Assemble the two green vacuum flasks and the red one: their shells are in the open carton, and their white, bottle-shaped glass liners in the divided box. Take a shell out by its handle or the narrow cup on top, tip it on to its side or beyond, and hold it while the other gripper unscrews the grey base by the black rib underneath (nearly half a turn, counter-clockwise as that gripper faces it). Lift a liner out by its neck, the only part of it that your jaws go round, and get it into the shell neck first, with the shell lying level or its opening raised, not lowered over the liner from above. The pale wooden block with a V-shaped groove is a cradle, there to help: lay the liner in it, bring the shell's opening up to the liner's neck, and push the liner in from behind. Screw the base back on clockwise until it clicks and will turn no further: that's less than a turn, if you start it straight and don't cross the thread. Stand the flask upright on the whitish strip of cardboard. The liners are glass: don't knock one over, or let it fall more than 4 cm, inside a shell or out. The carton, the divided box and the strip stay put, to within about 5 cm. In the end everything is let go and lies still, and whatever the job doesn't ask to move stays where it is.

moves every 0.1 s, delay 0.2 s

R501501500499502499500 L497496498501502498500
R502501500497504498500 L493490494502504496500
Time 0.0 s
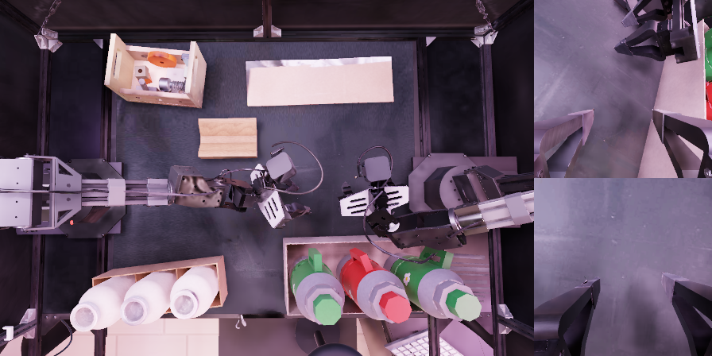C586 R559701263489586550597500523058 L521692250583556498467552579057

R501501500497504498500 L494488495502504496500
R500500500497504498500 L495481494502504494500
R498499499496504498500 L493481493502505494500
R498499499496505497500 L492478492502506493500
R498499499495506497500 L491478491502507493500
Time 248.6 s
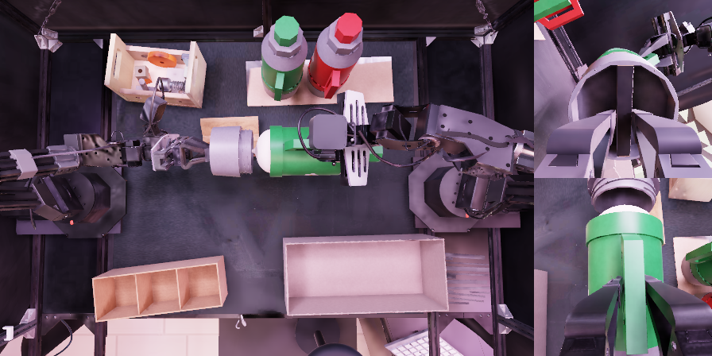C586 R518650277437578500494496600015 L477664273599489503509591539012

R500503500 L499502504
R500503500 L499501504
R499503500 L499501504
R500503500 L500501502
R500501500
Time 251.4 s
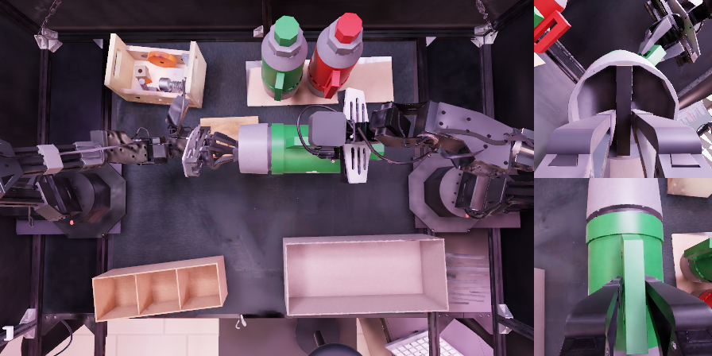C586 R518651278438579500495496600015 L491665275599490502506570571013

R499499499 L502495499524500498490
L502495500524500498490
L501496500523500499490
L501495499523500499490
L501495499523500499490
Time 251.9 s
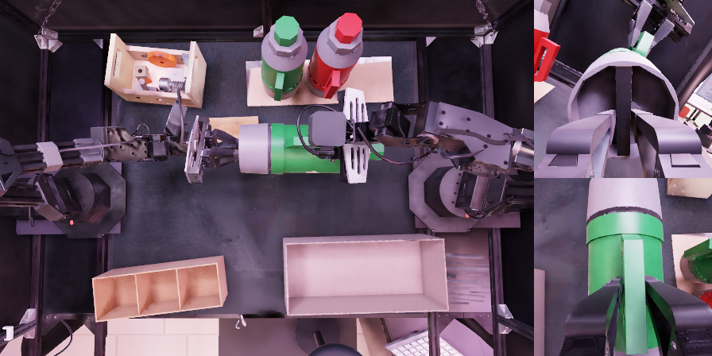C586 R518651278438579500495496600015 L491665275600491498505543590013

L500494499523501498490
L500495499523501499490
L500494499524500499490
L501495499524500499490
L501494499523501498490
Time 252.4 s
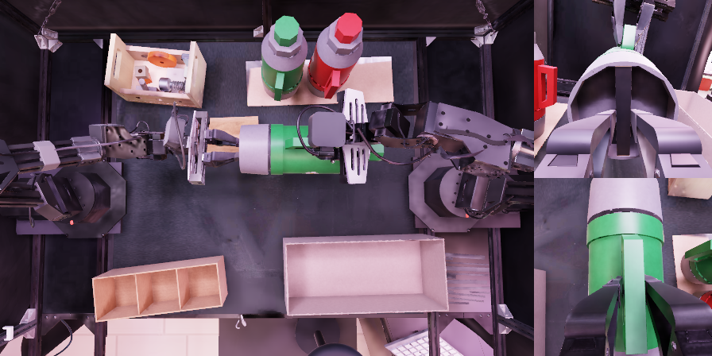C586 R518650278438578500495496600015 L491665276600493495505505600013

L501495499523500498490
L501495499523500499490
L501495499523500499490
L501495499522500499490
L501496499522500499490
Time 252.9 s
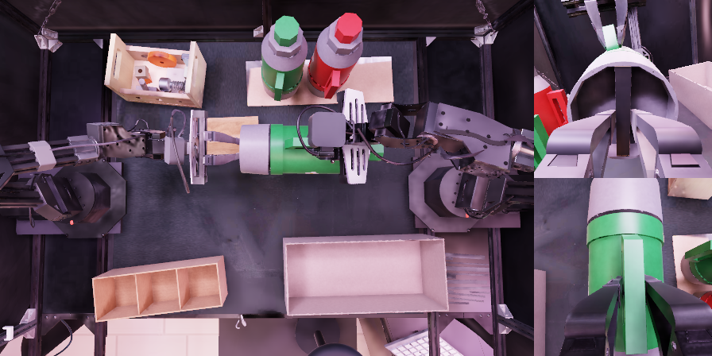C586 R518650278438578500495496600015 L491665276600495493505468595013

L501495499522500499490
L501495498522500499490
L501495499522500499490
L501495498522501499490
L501495498522500499490
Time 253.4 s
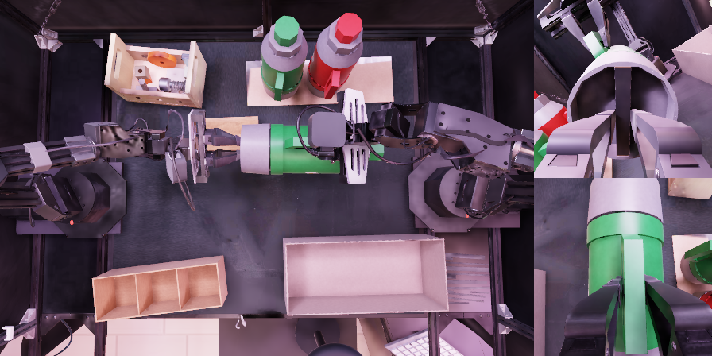C586 R518650278438578500495496600015 L491664276600499492505437578013

L501496498522500499490
L501496497522500499490
L501496497522500499490
L501496497521500500490
L501496497521500500490
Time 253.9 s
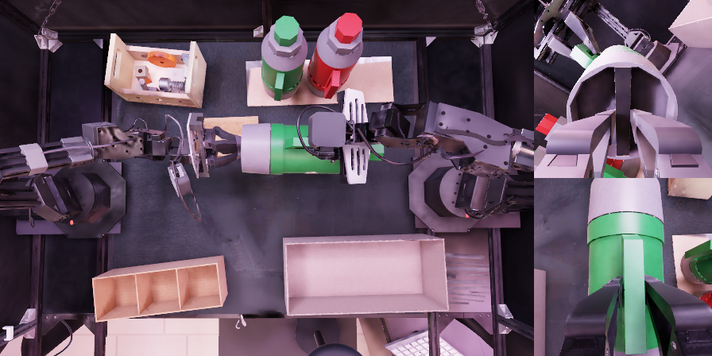C586 R518650278438578500495496600015 L492664276600502492505415553013

L500496497522500499490
L500496497522501499490
L500496497521500499490
L500496497521500500490
L500496496521500500490
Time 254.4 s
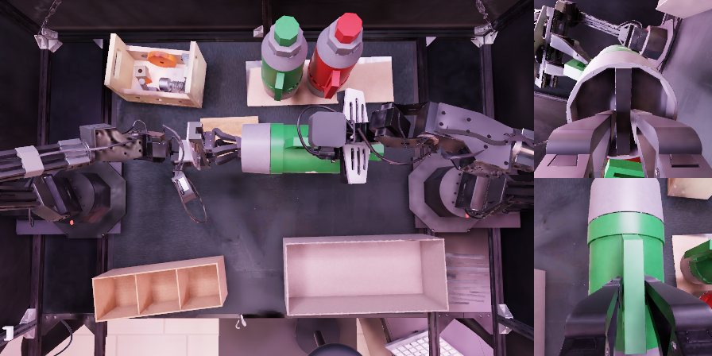C586 R518650278438578500495496600015 L492663277600505494506402520013

L500496496522501499490
L500497495522501499490
L500497495521500499490
L500498493521501500490
L500497491515502500490
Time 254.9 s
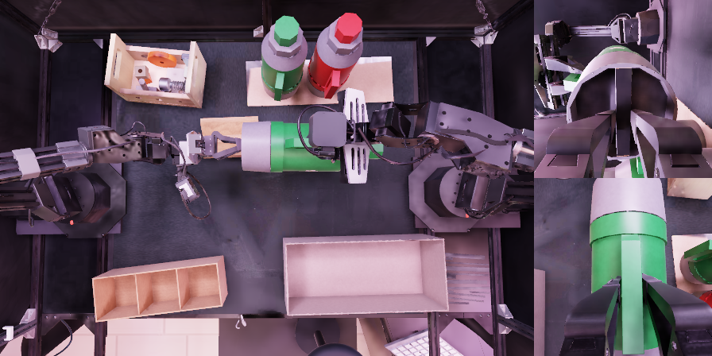C586 R518650278438578500495495600015 L492663278600508498507402482013

L500500500500500500490
L500500500500500500490
hold
hold
hold
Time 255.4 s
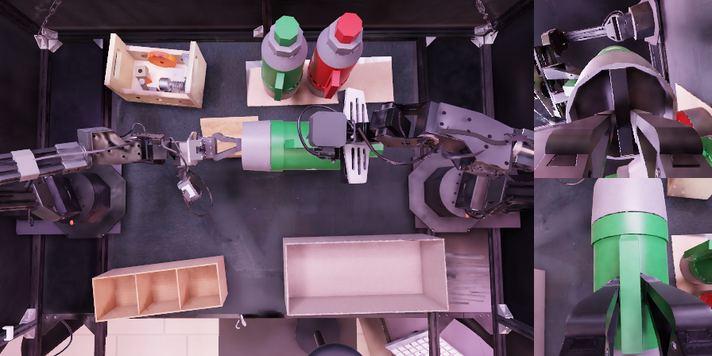C586 R518650278438578500495496600015 L492663278600509498508403476014

L500499500501500500514
L500499500501500500514
L500499500500500500510
L501497499
L500498499
L500499499
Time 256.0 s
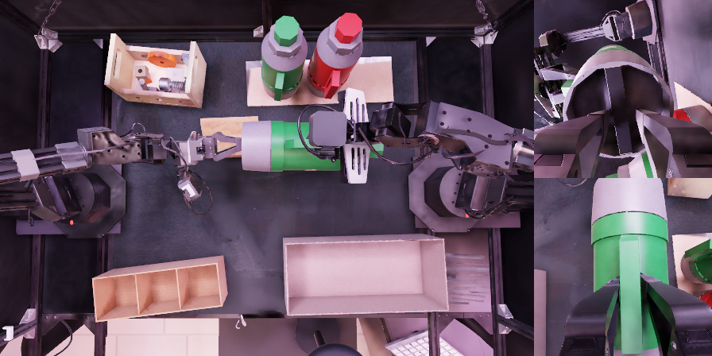C586 R518650278438578500495496600015 L492663278600509498509404474025

L501497499
L495497499
L488497500
L478496500
L470497502
L457484504
R501502500 L447474504
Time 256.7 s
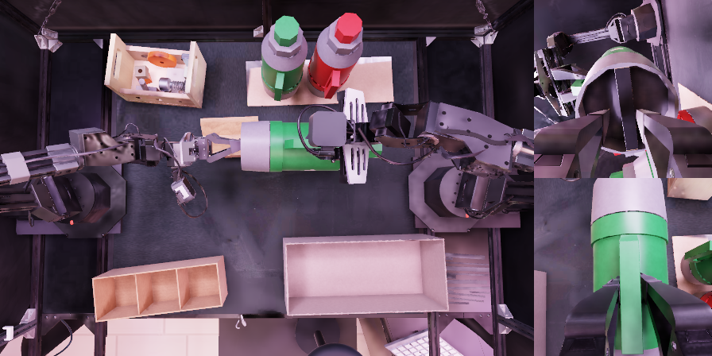C586 R518650278437578500495496600015 L487660277600507497506404474026

L445473504
L448477504501498503500
L467491504501498503500
L484503503501499503500
L495510502500500503500
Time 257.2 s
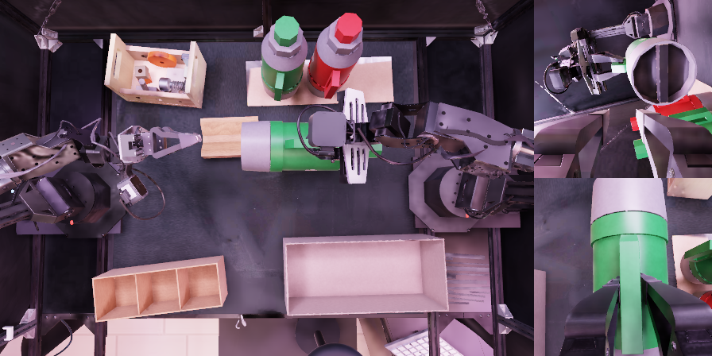C586 R518650278438578500495496600015 L466644277600505498504404474026

L498511503499499503500
L499511505498498503500
L499511505498498503500
L499511504498498503500
L499509505498498502500
